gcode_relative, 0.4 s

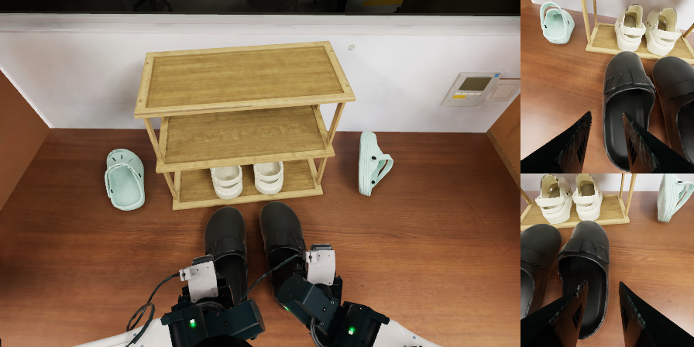R 221 -97 105, 78 4 -62, 4 -100 -3, 42. L 189 132 109, 77 17 -62, 24 -97 4, 42. Camera -11 9 786, 59 1 -80, 2 -100 0

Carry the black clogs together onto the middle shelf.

T1 G91 G1 X0.3 Y-0.3 Z0.4 A-0.2 B0.0 C0.1 S41.9
T2 G91 G1 X-0.4 Y0.2 Z-0.2 A0.0 B0.0 C0.0 S42.2
